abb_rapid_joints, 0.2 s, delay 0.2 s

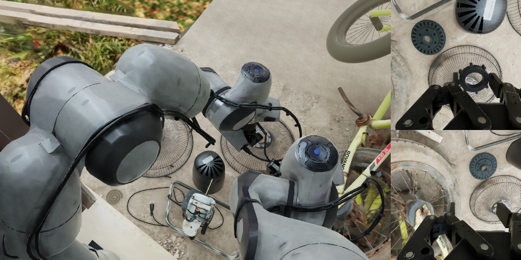R joints -2 -7 17 -150 -5 155 27, 468 -94 345, 21 -2 -98, 15 99 1, 67. L joints 0 23 -11 -122 8 148 0, 578 103 252, 4 -1 -100, 29 96 0, 52. Camera 96 -53 1141, 41 29 -87, 58 -82 0
T_ROB_R: MoveAbsJ [-1.6,-7.2,16.5,-149.8,-4.7,154.9,26.6], vmax, fine, tool0;
T_ROB_R: g_MoveTo 67.2;
T_ROB_L: MoveAbsJ [0.2,23.1,-10.6,-122.0,7.6,147.6,-0.2], vmax, fine, tool0;
T_ROB_L: g_MoveTo 52.2;

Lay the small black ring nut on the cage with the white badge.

T_ROB_R: MoveAbsJ [-1.4,7.7,17.5,-140.8,-14.2,156.0,38.1], vmax, fine, tool0;
T_ROB_R: g_MoveTo 58.6;
T_ROB_L: MoveAbsJ [1.9,18.6,-8.1,-122.8,4.3,142.6,-7.0], vmax, fine, tool0;
T_ROB_L: g_MoveTo 12.2;
